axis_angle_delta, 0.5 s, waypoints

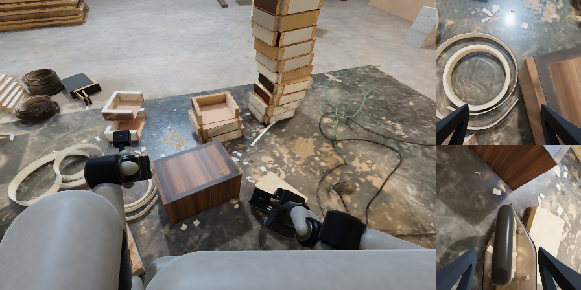R 359 -86 172, 56 30 -77, 81 -41 43, 59. L 471 320 208, 61 12 -78, 20 -98 0, 68. Base. Camera 65 61 740, 69 0 -72, 0 -100 -1

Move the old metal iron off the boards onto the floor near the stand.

right position: 1.1 -1.0 -4.1; rotation: -0.75 -0.64 -0.18 7.0; gripper: 5.7
left position: 0.0 0.0 0.0; gripper: 7.0
base: 0.0 0.0 0.0
